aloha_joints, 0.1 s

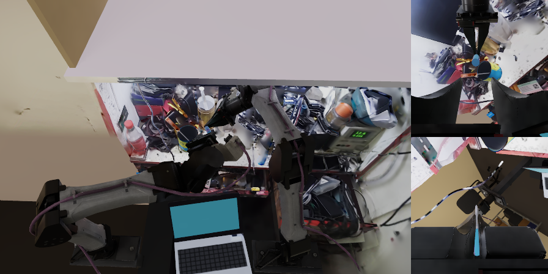R joints 18 129 128 -73 -50 48, 385 -29 375, -7 78 -62, -40 -59 -70, 3. L joints -68 90 76 -13 -48 26, 282 -24 428, 91 -27 -31, -41 -59 -70, 48. Camera -97 -42 1051, 54 3 -84, 3 -100 -1
[-1.191, 1.579, 1.331, -0.236, -0.844, 0.450, 0.55, 0.321, 2.244, 2.231, -1.276, -0.865, 0.834, 0.04]

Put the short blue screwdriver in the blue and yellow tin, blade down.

[-1.165, 1.599, 1.326, -0.207, -0.830, 0.456, 0.55, 0.320, 2.245, 2.224, -1.276, -0.867, 0.829, 0.00]
